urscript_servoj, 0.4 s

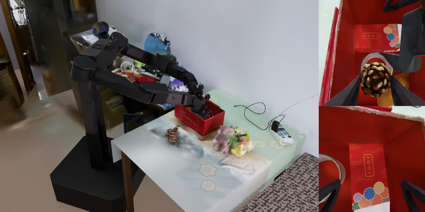R joints -70 -12 91 -22 -61 11 35, 660 102 85, 51 31 -80, 75 -61 25, 99. L joints 49 -35 -53 75 56 -5 -52, 587 185 118, 51 -36 -78, -57 -82 1, 47. Camera 903 -1472 1230, -28 78 -56, 94 33 0
servoj([-1.2156, -0.2019, 1.5948, -0.3835, -1.0603, 0.1870, 0.6041]) # right
rq_move(2) # right
servoj([0.8535, -0.6116, -0.9204, 1.3148, 0.9814, -0.0915, -0.9120]) # left
rq_move(135) # left

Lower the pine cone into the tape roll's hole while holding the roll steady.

servoj([-1.2152, -0.1969, 1.5960, -0.3917, -1.0601, 0.1842, 0.6119]) # right
servoj([0.8384, -0.5765, -0.9365, 1.2537, 0.9562, -0.0942, -0.8687]) # left
rq_move(147) # left
